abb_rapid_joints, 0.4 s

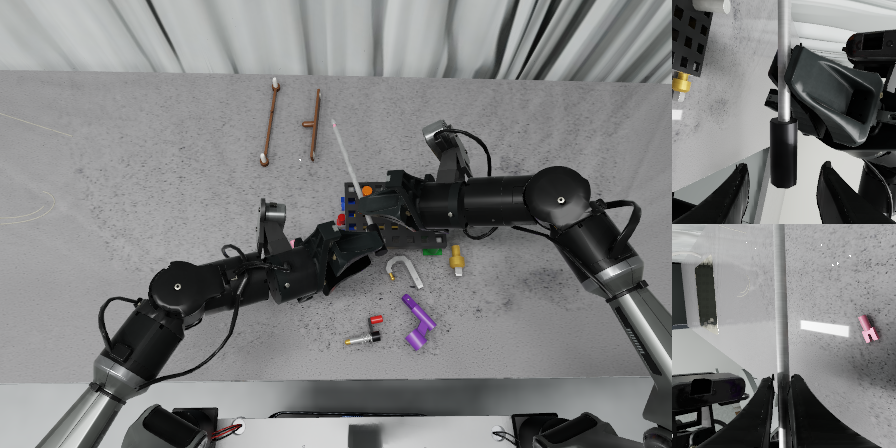R joints 20 88 -79 59 58 5, 297 8 214, 20 84 -50, 2 -51 -86, 7. L joints -27 66 -51 -79 43 -10, 232 18 223, 39 -88 -28, 21 -21 95, 38. Camera 61 52 740, 37 0 -93, 2 -100 0
T_ROB_R: MoveAbsJ [20.0,87.6,-79.3,58.8,57.9,5.0], vmax, fine, tool0;
T_ROB_R: g_MoveTo 6.6;
T_ROB_L: MoveAbsJ [-27.1,66.2,-51.3,-78.9,43.1,-10.4], vmax, fine, tool0;
T_ROB_L: g_MoveTo 38.1;

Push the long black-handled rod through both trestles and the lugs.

T_ROB_R: g_MoveTo 0.0;
T_ROB_L: MoveAbsJ [-29.9,69.0,-52.2,-81.1,39.9,-8.9], vmax, fine, tool0;
T_ROB_L: g_MoveTo 37.0;
